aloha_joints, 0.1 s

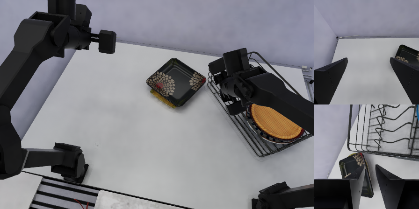R joints 31 86 62 -28 13 81, 358 -132 148, 63 13 -76, -60 -54 -59, 21. L joints -1 70 74 -44 -1 0, 353 304 283, 76 0 -64, -1 -100 -1, 86. Camera -126 7 709, 54 10 -84, 19 -98 1
[-0.015, 1.219, 1.295, -0.775, -0.012, 0.008, 1.00, 0.543, 1.499, 1.085, -0.484, 0.221, 1.413, 0.24]

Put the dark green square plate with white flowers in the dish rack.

[-0.015, 1.219, 1.295, -0.775, -0.012, 0.008, 1.00, 0.665, 1.591, 1.116, -0.344, 0.254, 1.310, 0.25]
